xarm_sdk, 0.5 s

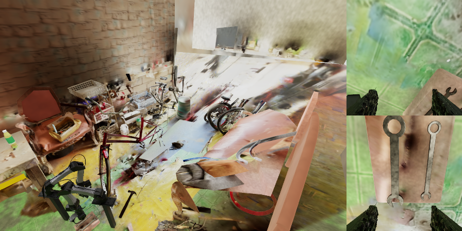R -45 3 199, 0 1 -100, 55 83 1, 51. L 180 109 182, -1 0 -100, -8 -100 0, 52. Camera -818 -1054 2013, 84 11 -53, 13 -99 0
right.set_servo_cartesian([-45.1, 3.4, 198.8, 179.5, -0.5, 146.3])
right.set_gripper_position(465)
left.set_servo_cartesian([179.9, 108.6, 182.3, 179.9, 0.3, -4.9])
left.set_gripper_position(471)

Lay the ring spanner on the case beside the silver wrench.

right.set_servo_cartesian([-44.1, -2.2, 195.3, 180.2, 0.0, 146.2])
right.set_gripper_position(467)
left.set_servo_cartesian([179.8, 108.5, 182.1, 179.9, 0.3, -4.9])
